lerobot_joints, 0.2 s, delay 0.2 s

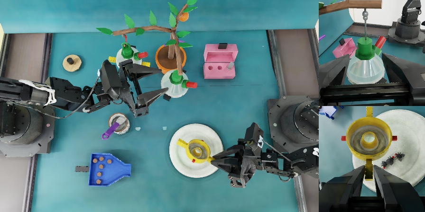R joints 45 1 65 70 -45 12, -116 -164 70, 10 83 -54, 73 -43 -53, 12. L joints 6 2 47 -17 -47 10, 92 4 213, 31 -95 -7, -95 -31 1, 50. Camera -138 11 796, 26 0 -97, -1 -100 0
{"right_j1.pos": 45.3, "right_j2.pos": 1.2, "right_j3.pos": 64.8, "right_j4.pos": 70.3, "right_j5.pos": -45.2, "right_j6.pos": 12.4, "right_grip.pos": 18, "left_j1.pos": 5.9, "left_j2.pos": 2.5, "left_j3.pos": 46.7, "left_j4.pos": -16.6, "left_j5.pos": -46.6, "left_j6.pos": 10.2, "left_grip.pos": 76}

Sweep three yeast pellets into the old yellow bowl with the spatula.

{"right_j1.pos": 40.6, "right_j2.pos": -1.2, "right_j3.pos": 65.3, "right_j4.pos": 67.9, "right_j5.pos": -40.4, "right_j6.pos": -28.1, "right_grip.pos": 0, "left_j1.pos": 5.9, "left_j2.pos": 2.5, "left_j3.pos": 46.7, "left_j4.pos": -16.6, "left_j5.pos": -46.6, "left_j6.pos": 10.2, "left_grip.pos": 77}
